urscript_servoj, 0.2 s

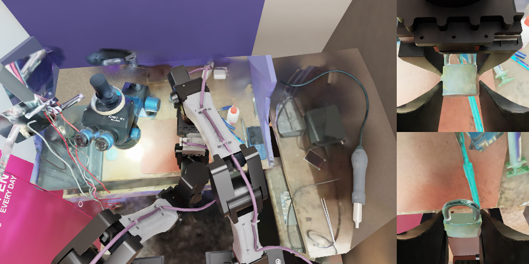R joints 18 119 103 -67 4 23, 379 -48 96, 14 -2 -99, -10 -99 1, 42. L joints -47 94 33 43 -40 -11, 347 -46 102, 97 -10 -24, -10 -99 -1, 43. Camera 39 -48 884, 41 -2 -91, -8 -100 -1
servoj([0.3123, 2.0795, 1.7984, -1.1635, 0.0655, 0.4096]) # right
rq_move(131) # right
servoj([-0.8237, 1.6421, 0.5747, 0.7524, -0.6951, -0.1983]) # left
rq_move(130) # left

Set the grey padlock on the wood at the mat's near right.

servoj([0.3134, 2.0848, 1.8108, -1.1696, 0.0632, 0.4015]) # right
rq_move(255) # right
rq_move(60) # left
